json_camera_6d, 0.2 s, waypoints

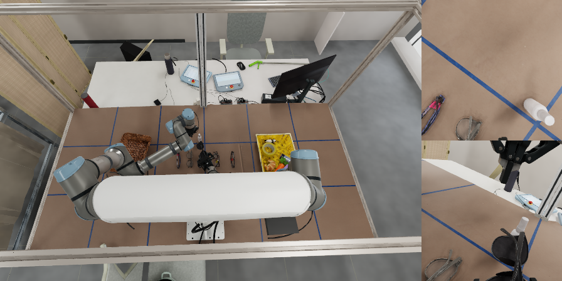R -62 108 1601, -32 -57 75, 83 -56 -7, 58. L -150 -36 1576, -2 43 90, 79 -55 28, 0. Camera 1585, 1 -45 -89
{"right": {"position": [-0.062, 0.108, 1.601], "rotation": [-0.458, -0.602, -0.654, 0.829, -0.556, -0.069], "gripper": 0.058}, "left": {"position": [-0.150, -0.036, 1.576], "rotation": [-0.613, -0.718, 0.329, 0.790, -0.546, 0.280], "gripper": 0.000}}

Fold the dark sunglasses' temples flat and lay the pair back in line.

{"right": {"position": [-0.031, 0.173, 1.612], "rotation": [-0.113, -0.774, -0.623, 0.970, -0.221, 0.099], "gripper": 0.017}, "left": {"position": [-0.150, -0.036, 1.576], "rotation": [-0.613, -0.718, 0.329, 0.790, -0.546, 0.279], "gripper": 0.000}}
